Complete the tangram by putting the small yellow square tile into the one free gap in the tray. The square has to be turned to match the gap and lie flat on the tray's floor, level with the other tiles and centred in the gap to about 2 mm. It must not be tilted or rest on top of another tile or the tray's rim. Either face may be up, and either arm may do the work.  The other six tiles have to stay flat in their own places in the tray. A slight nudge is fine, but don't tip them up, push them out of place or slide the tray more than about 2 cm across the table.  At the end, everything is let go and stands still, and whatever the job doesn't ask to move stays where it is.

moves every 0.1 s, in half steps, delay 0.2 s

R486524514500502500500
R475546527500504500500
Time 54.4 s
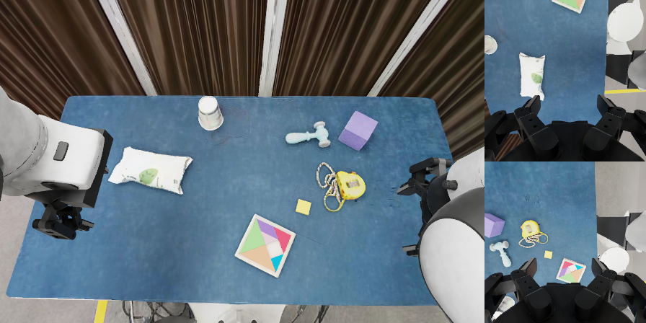C567 R568618276499600503489503401085e557535157 L440618284501600501494501400085e433536164

R468560535498506499500
R470556534
R470550534500506500500
R469552531
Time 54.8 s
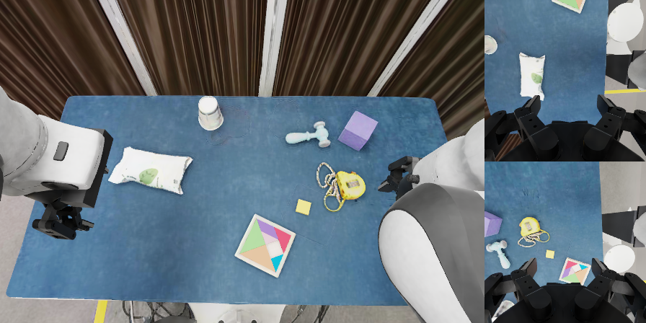C567 R562628281500600502486502401085e557532165 L440618284501600501494501400085e433536164

R472558530500504500500
R472556530500506500500
R474554531500506500500
R472556530498506499500
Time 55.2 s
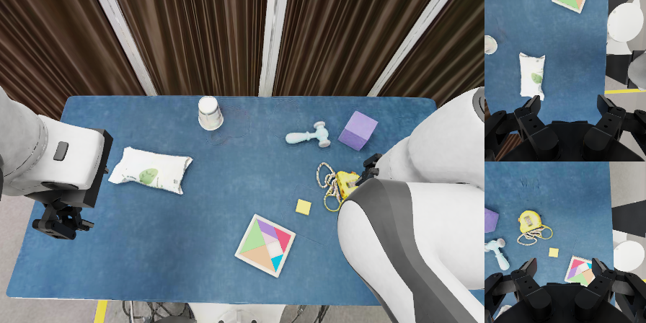C567 R556639287500600502482502402085e557529177 L440618284501600501494501400085e433536164

R474558529
R475556527500504500500
R477558528500506500500
R478560526500506500500
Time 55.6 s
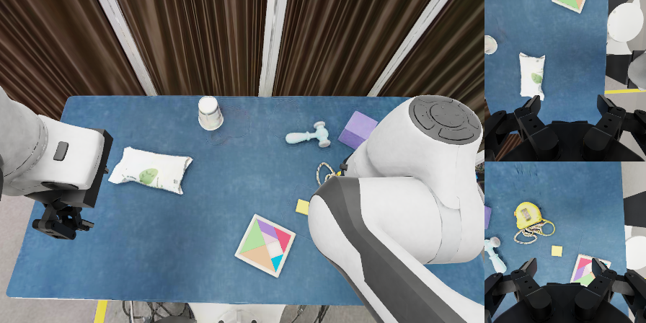C567 R551651292500600501479501402085e557528191 L440618284501600501494501400085e433536164

R479560526498506499500
R481562523
R483560522500504500500
R485558518500506500500
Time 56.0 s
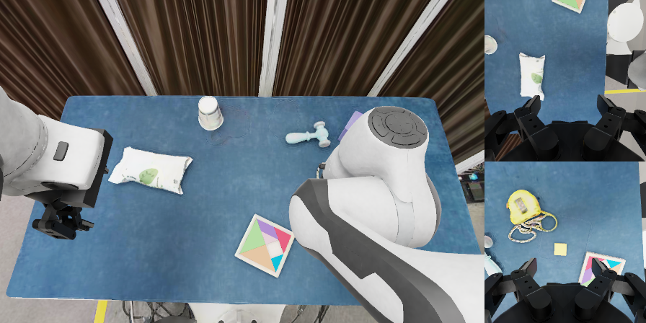C567 R547664297500600500475500403085e557529205 L440618284501600501494501400085e433536164

R491538512
R495528509
R498526506
R497534503500502500500
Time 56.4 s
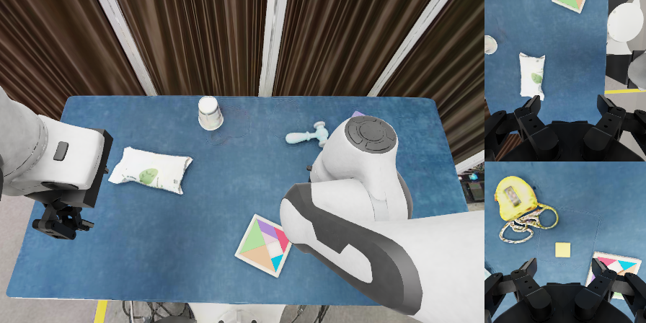C567 R545672299500600500473500404085e557531216 L440618284501600501494501400085e433536164

R498530506
R498518506501502498500
R499514504
R499516504
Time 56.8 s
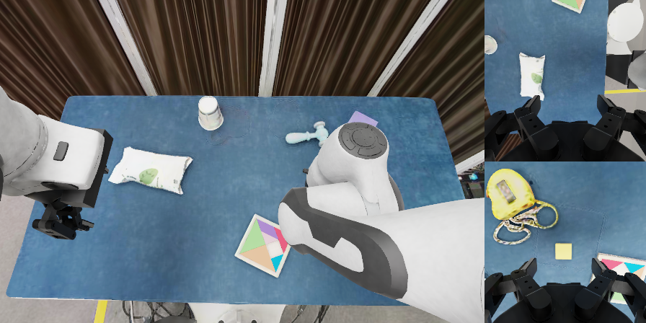C567 R544678300500600500472500404085e557533220 L440618284501600501494501400085e433536164

R500518504500502500500
R500516504
R499514502
R499508502
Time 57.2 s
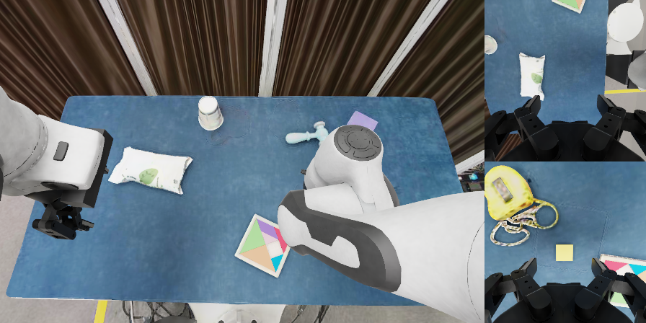C567 R544681300500600500471500404085e557534223 L440618284501600501494501400085e433536164

hold
hold
hold
hold
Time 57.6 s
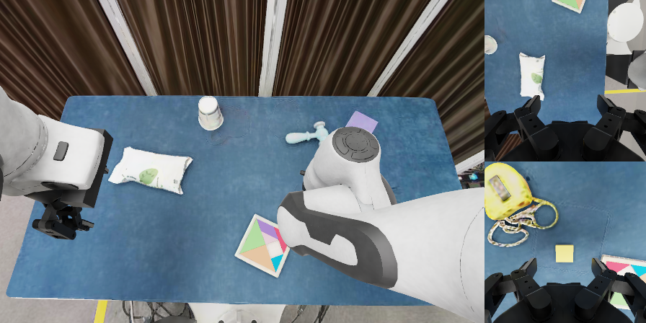C567 R544682300500600500471500404085e557535225 L440618284501600501494501400085e433536164

R497514501500500500462
R497524501500500500462
R497530501500500500465
R499522502500500500474
R499508502500500500483
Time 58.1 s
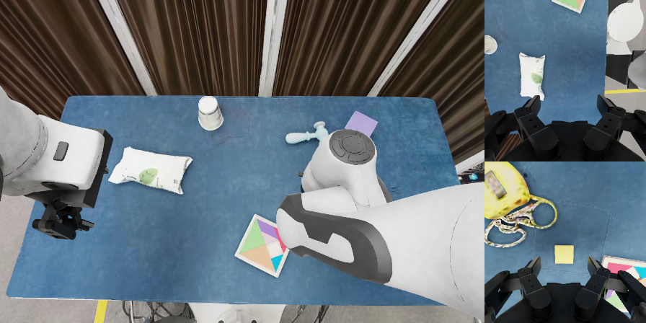C567 R543686300500600500471500404064e557536227 L440618284501600501494501400085e433536164

R498506499500500500491
R500510500
R500516500
R500518500
